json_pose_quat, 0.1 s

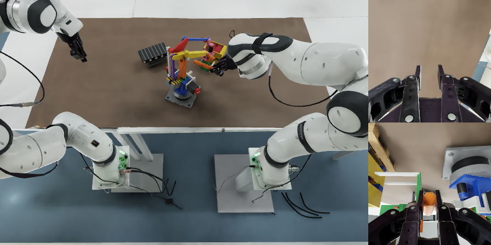R 396 -119 137, 27 61 -74, -90 43 2, 19. L 356 470 270, -2 -2 -100, -97 -22 2, 28. Camera -294 6 982, 42 2 -91, 1 -100 -2
{"right": {"position": [0.396, -0.119, 0.137], "rotation": [0.298, -0.497, 0.791, 0.197], "gripper": 0.019}, "left": {"position": [0.356, 0.470, 0.270], "rotation": [0.014, 0.782, -0.623, -0.002], "gripper": 0.028}}

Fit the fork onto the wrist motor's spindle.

{"right": {"position": [0.395, -0.117, 0.138], "rotation": [0.298, -0.498, 0.789, 0.199], "gripper": 0.000}, "left": {"rotation": [0.014, 0.782, -0.623, -0.001]}}
